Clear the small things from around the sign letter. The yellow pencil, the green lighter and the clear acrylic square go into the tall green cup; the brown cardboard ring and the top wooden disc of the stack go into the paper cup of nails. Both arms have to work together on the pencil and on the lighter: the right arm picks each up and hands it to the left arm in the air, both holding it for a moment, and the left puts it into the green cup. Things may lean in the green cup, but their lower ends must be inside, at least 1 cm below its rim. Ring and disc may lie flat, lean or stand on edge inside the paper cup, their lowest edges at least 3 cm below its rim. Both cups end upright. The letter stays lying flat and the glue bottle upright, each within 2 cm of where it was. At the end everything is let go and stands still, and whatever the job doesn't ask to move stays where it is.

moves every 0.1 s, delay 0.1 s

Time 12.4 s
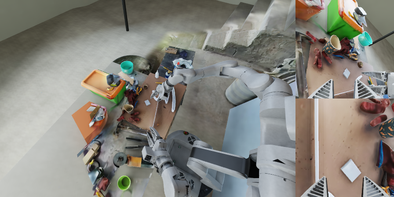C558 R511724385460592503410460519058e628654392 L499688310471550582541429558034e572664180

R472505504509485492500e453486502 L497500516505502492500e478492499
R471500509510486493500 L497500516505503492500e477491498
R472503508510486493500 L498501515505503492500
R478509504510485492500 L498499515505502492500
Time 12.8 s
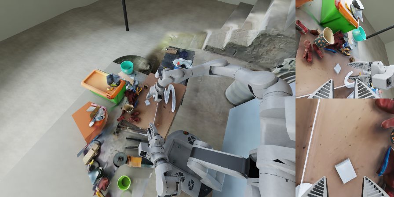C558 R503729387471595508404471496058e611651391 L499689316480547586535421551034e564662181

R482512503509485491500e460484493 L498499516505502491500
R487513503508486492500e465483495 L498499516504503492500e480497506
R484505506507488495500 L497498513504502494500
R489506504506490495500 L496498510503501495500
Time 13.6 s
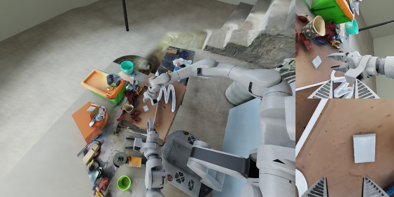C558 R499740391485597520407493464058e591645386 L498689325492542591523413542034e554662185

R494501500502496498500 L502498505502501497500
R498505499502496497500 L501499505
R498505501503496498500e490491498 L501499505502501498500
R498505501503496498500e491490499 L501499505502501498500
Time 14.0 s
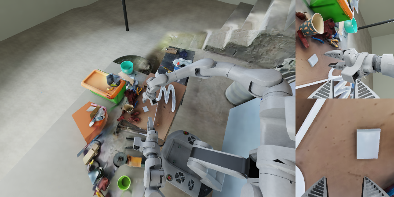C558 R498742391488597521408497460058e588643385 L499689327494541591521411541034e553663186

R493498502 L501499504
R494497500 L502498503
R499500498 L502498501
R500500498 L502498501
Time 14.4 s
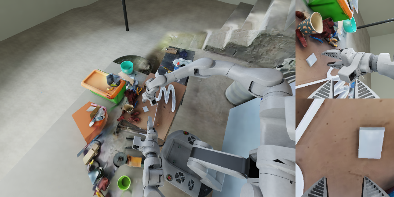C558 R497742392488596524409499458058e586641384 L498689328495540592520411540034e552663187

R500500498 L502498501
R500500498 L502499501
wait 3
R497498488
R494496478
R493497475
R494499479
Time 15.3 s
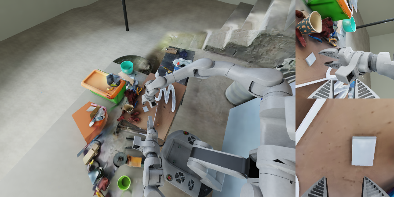C558 R496741386488597523410499457058e584641383 L499689328495539592520410539034e552663187

R496500483e491492496
R498500490e492489500
R492494495
R493496494
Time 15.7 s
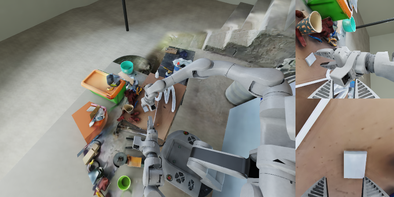C558 R495742380488597523410499457058e582640382 L499689328495539592520410539034e552663187

R497501492
R498501493
R500502495e493491499
R501502496e493489499
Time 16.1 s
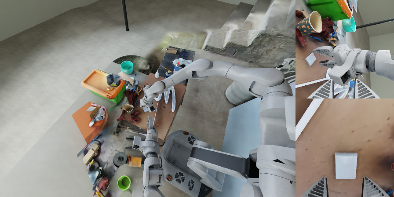C558 R494742377488597522410499457058e580639381 L499689328495539592520410539034e552663187

R492495498
R493496496
R498500498
hold
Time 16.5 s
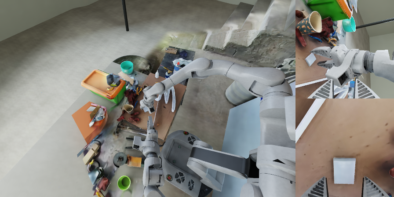C558 R493742375488597523410499457058e579637381 L499689328495539592520410539034e552663187

Re497496499
Re497496499
R497497501
hold
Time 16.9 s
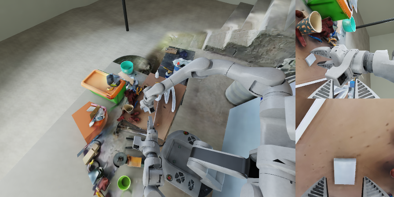C558 R493742375488597523409499458058e578636381 L499689328495539592520410539034e552663187

hold
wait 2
R500502500500501500500
R501505499
R501507499
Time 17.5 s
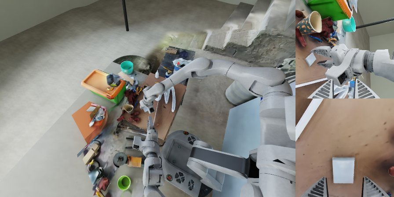C558 R493741375488596523409498458058e578636380 L499689328495539592520410539034e552663187

R503507499
R503508499e496495498
R503508499e495494498
R497502500
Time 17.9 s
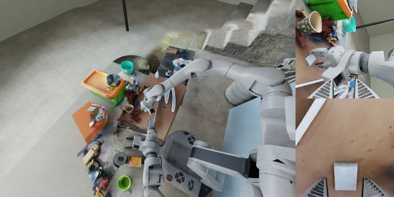C558 R494745374488597523409499459058e578636380 L499689328495539592520410539034e552663187

R498501500
R500503501
R501504501
R502504500
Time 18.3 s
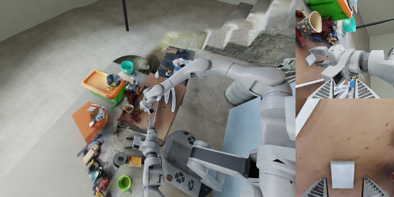C558 R492745375487596523409498459058e577635380 L499689328495539592520410539034e552663187

R503505498e496495498
R503505499e495494498
R500500500
R500500500
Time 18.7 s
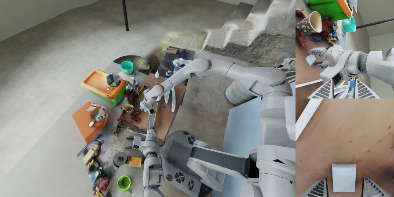C558 R493745374488597522409498459058e576634380 L499689328495539592520410539034e552663187

R501503502
R501503502
R500502501
hold
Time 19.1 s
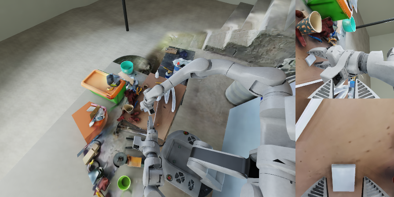C558 R493745374488597523409498459058e577634380 L499689328495539592520410539034e552663187

R501502501
R501503501
R500503501
R500503501
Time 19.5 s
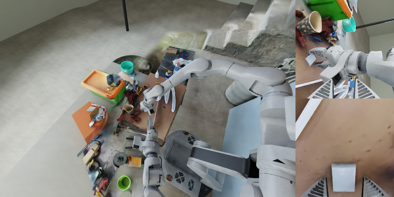C558 R493746374488597523409498459058e577635380 L499689328495539592520410539034e552663187

R500500500
hold
R500499500
R501498500
R501498500
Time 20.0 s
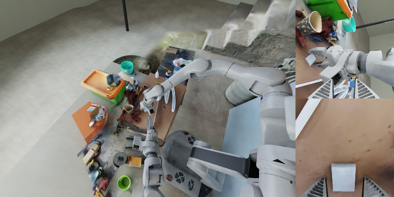C558 R493746374488597523409498459059e577635379 L499689328495539592520410539034e552663187

R501498500
R500498501
R500498502
R500498502
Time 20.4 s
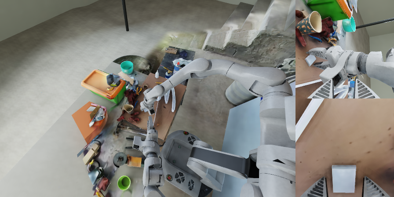C558 R494746374488597523409498458059e577635380 L499689328495539592520410539034e552663187

R500498502
hold
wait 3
R500500500500500500473
R500500499500500500473
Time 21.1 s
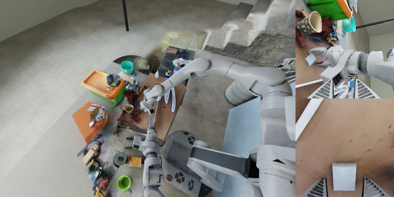C558 R493745374488597523409498459052e577634380 L499689328495539592520410539034e552663187

R500500499500500500487
hold
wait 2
R500489500
R500477500
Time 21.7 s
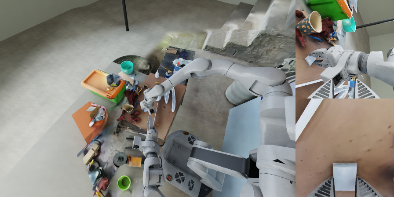C558 R494745374488597523409499459035e577634380 L499689328495539592520410539034e552663187

R499469499499503501500
R499466496497505502500
R501466490494510501500
R503466486491515501500e501477510
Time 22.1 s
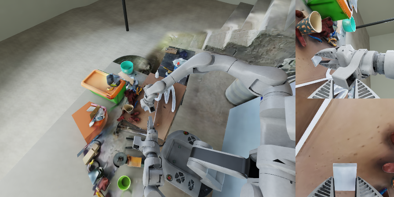C558 R494734372489597521407497463035e578628384 L499689328495539592520410539034e552663187

R501479491495510501500e499479507
R500478494496510502500
R503475485492514501500
R504470482490517501500
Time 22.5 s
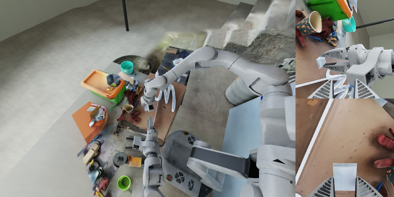C558 R496722365491599511402493484035e578621387 L499689328495539592520410539034e552663187

R505470483491517500500e502481507
R506470482491517500500e501478506
R502467484492516501500
R502468484492515500500
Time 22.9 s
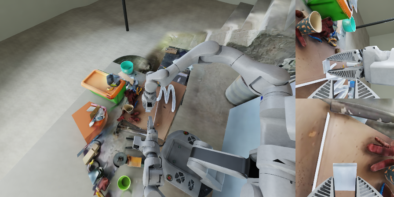C558 R498710357494600499401494508035e579615390 L499689328495539592520410539034e552663187

R504469483493515500500
R506470482493514499500e502482504
R505470482493513499500e502480504
R502469486495512500500 L499503510500501499500
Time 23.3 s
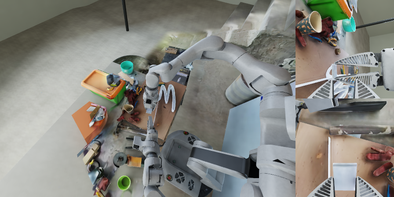C558 R500700350495599490404498526035e580611391 L499689328495539592520410539034e552663188

R502471485495510501500 L499506518
R501481490497507501500 L496504515
R500492498499503500500 L495504514
R499498500e500490500 L496507515
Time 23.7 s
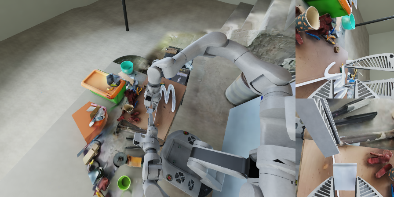C558 R501690345493599485407500538035e580606392 L500691333497539592520410539034e550665191

R498499500e500489500 L496505515
R495497500 L496502508
R496498500 L496502507
L496504507
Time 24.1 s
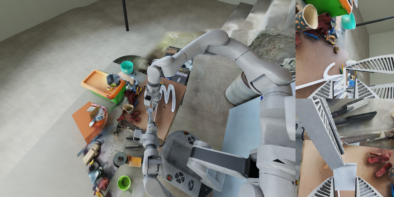C558 R501690345494599485408500538035e580604392 L500693338497539592520410539034e549667195

L497503507
L496502506
Re501492500 L497502506
Re501491500 L496502505
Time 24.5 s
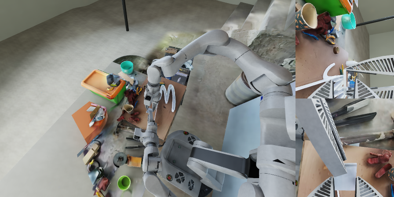C558 R501691345494599485408500538035e580603392 L500694341497539592520410539034e548668197

R498497499 L497503505
L497502504
L497501503
L497501501
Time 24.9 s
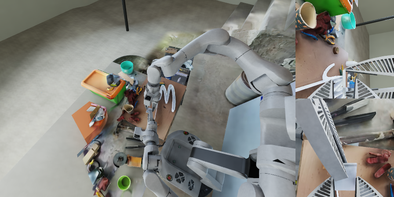C558 R500690345493599485407499538035e580602391 L500695342497539592520410539034e548668198

L497501500
L497501500
L497501500
L498501500
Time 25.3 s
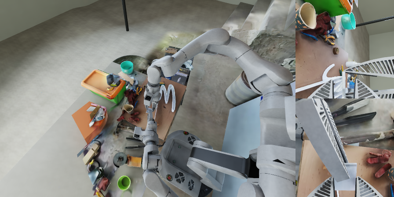C558 R501690345493599485408500538035e580602391 L499695343497539592520410539034e547668198

hold
hold
hold
L499499500500501499466
L499499499501501499466
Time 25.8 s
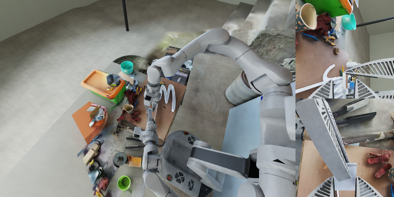C558 R501690345493599485407500538035e580602391 L498695343497539592519410539015e547668198

L500498499501501500485
hold
hold
hold
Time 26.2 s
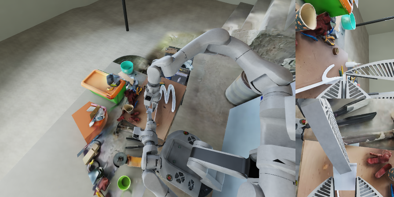C558 R501690345493599485407500538035e580602391 L498695343497539592519410538004e547668198

hold
hold
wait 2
R500499501500500500517
R500498502500500500517 L500499499
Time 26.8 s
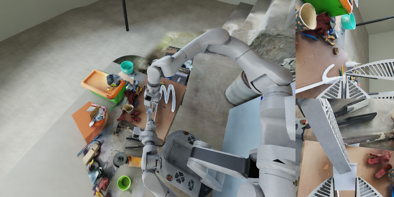C558 R501690345493599485407500538037e580601392 L499695343497539592520410538004e547668198

R502485507499502500512 L496496490
R505472512499503500500 L493492481
R503478509 L495497486
R505495517497507499500 L495502483497500501496
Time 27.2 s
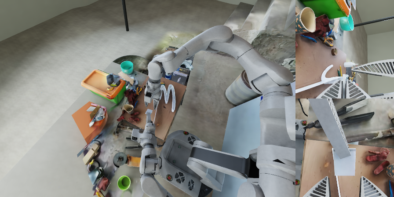C558 R501684348493598484408500539050e582599393 L497692339497538593520409537004e546666195

R510507526494512497500e516503512 L492503475496500503496
R512513533493515496500e520507514 L490505469495500504496
R509513534494515498500 L492508470495500504496
R510515532494515498500 L492509470494500504496
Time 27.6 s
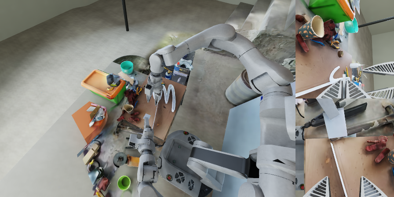C558 R504686360493597478417506555050e589601398 L492692327495542590524413542004e547661189

R513517532494515498500 L492510470493500504496
R513517533494515498500 L491509469493500505496
R514517534494515498500 L491509469493500505496
R513517533494515499500 L492510470493501504496
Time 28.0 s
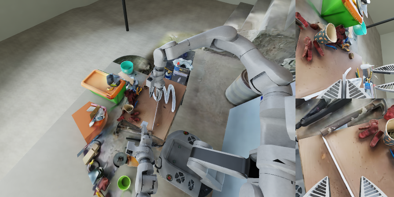C558 R507692371490596472428512568050e596605402 L489694317492549587529417549004e547657184

R512517532495514500500 L491511470492501504496
R511516532495514500500 L490510469492500504496e499477483
R511515531495514500500 L490509469492500504496e500475482
R511516532496514501500 L489510468492500504496
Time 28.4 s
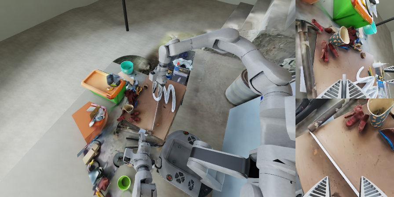C558 R512699387484593468444518581050e605610405 L485697304490557582535425556004e547649178

R511516532497513501500 L489511468491500504496
R511516532497513501500 L490511468491500504496
R510515531497513502500 L490510468491500504496e500474487
R511515532498513502500e521516502 L490511467491499503496e499471487
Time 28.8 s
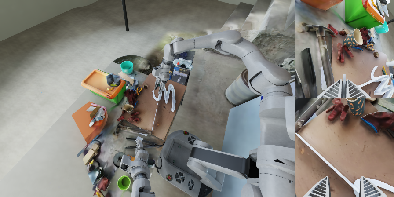C558 R516704400477592468459520589050e613615406 L481699292487564575539434564004e547642174

R512516533499513502500e520516501 L488511467490499503496
R518522534499512500500 L489511467490499503496
R517520532499512501500 L489510467491500503496
R511515532500512503500 L490511467491500503496e500476493
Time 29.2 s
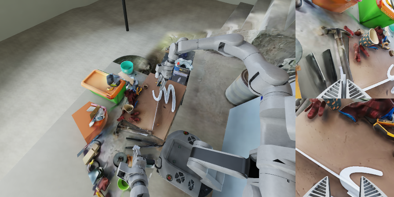C558 R520710413469591472474520594050e620619406 L477702279483572567541443571004e547633170

R512516533501511502500 L489509468490499503496e499473493
R512516533501511502500 L489511467490499502496
R511515532501511502500 L489510468491499502496
R512516532502510502500 L489509467490499502496
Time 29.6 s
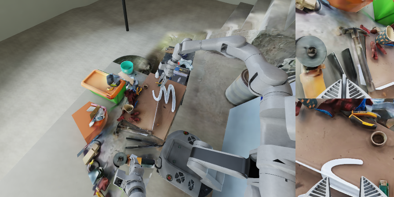C558 R524716426462590479488518598050e625622406 L472704268480579558543454577004e547625169

R511516532503510502500 L490509467490499502496e499483498
R511515532503510502500 L489508467491499502496
R512515533504509502500 L490510467490499502496
R512516533504509502500 L490509467490498502496
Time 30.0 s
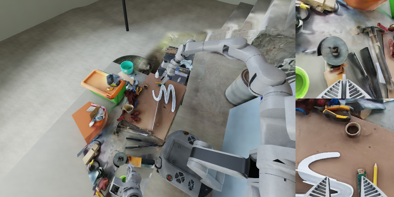C558 R529722439458590489501512599050e629624406 L468707255478585548543465583004e547621168

R511516532504509502500e508512497 L489508467490498502496
R507510519502505501500e505510497 L493507479494499501496
R508520510503503499500 L493505481495499501496
R501522511504503500500 L493505479494499501496e499490500
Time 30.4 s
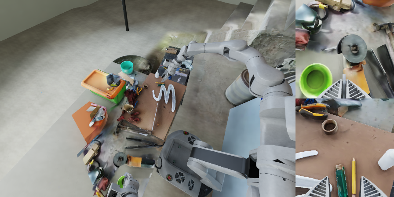C558 R531728449456590498509507599050e631628405 L466709247475588540542473586004e546618168

R496519509504503501500 L492505478494499501496e499489500
R497511504 L496504487496499501496
R495509500 L496503489497499501496
R493509500501500501500 L496503489497499500496
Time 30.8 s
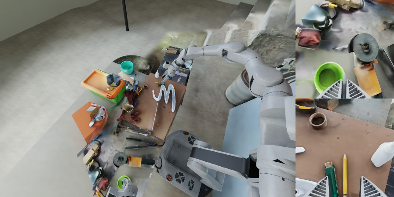C558 R530733452455589502512503599050e630630404 L464710241474590534542479588004e546615168

R493510499502500501500 L495503489497499500496
R495509498 L496503490
R496507497 L497503491498499501496
R496506499500501501500 L497503493
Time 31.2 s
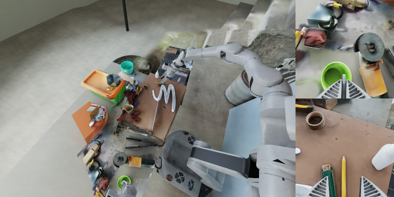C558 R529736452455589504512501599050e629632404 L463710238474591532541481589004e546615168

R496506499 L498503494498499501496
R496505499501500501500 L497502493
R496505499 L497502493498499500496
R497503498 L497502494e498495501
